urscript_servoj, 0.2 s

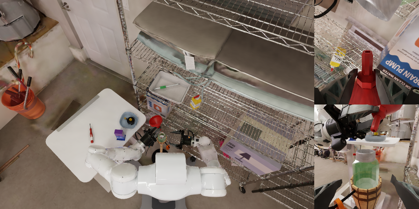R joints -84 -64 68 -62 21 -27 69, 358 -47 -61, 19 98 -12, 98 -19 0, 87. L joints 46 -43 19 -90 80 59 23, 406 53 58, 72 -67 16, 64 57 -52, 33. Camera -100 42 1297, 49 1 -87, 1 -100 -1
servoj([-1.4636, -1.1222, 1.1939, -1.0882, 0.3649, -0.4710, 1.2003]) # right
rq_move(1) # right
servoj([0.7987, -0.7521, 0.3390, -1.5622, 1.3895, 1.0277, 0.4078]) # left
rq_move(160) # left

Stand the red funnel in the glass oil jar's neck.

rq_move(0) # right
servoj([0.8797, -0.7603, 0.2548, -1.5129, 1.6897, 1.0365, 0.2650]) # left
rq_move(255) # left
